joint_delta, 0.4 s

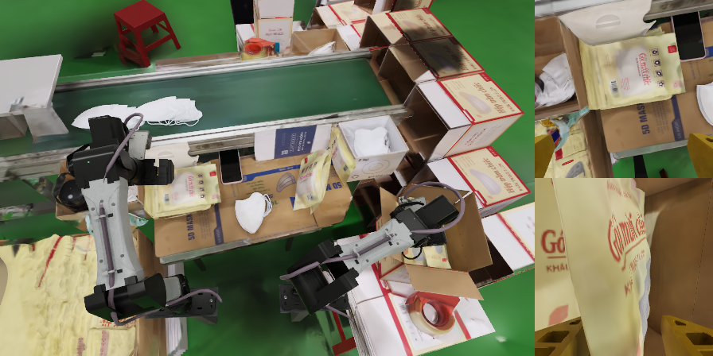R joints -65 70 55 -38 8 -65, 121 -506 177, 14 -61 -78, -9 -80 60, 45. L joints 13 77 97 -83 5 12, 276 250 309, 47 2 -88, 0 -100 -2, 94. Camera -134 -38 957, 51 -3 -86, -4 -100 1

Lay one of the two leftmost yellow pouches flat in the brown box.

R487554625337421544505
